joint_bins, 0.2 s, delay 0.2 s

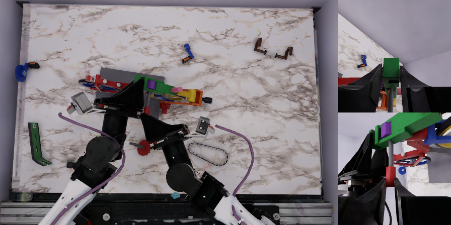R joints 53 89 57 21 33 80, 339 48 248, 93 34 -17, -6 -30 -95, 15. L joints -33 85 53 32 -25 -59, 425 82 270, 99 -14 -1, -7 -52 85, 24. Camera 301 0 853, 8 -1 -100, 0 -100 1

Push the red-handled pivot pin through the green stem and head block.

126 130 130 128 126 128 0 128 128 128 128 127 128 0
